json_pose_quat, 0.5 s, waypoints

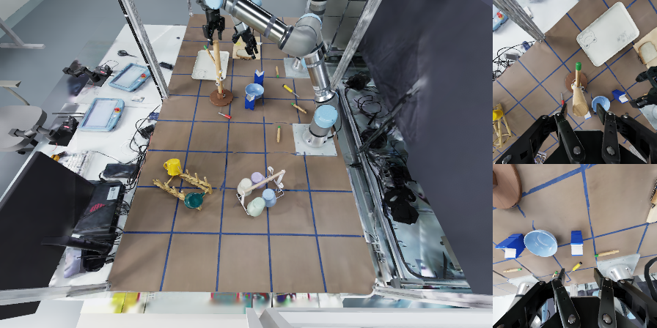R 381 -180 216, -48 14 -86, -28 -96 0, 64. L 617 9 403, 0 -1 -100, -63 -77 1, 64. Camera 447 1137 1015, -2 -49 -87, -100 -1 3
{"right": {"position": [0.381, -0.180, 0.216], "rotation": [0.038, -0.955, 0.139, 0.259], "gripper": 0.064}, "left": {"position": [0.617, 0.009, 0.403], "rotation": [0.003, 0.942, -0.336, 0.001], "gripper": 0.064}}

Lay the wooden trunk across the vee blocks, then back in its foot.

{"left": {"position": [0.616, 0.009, 0.382], "rotation": [0.003, 0.942, -0.336, 0.003]}}
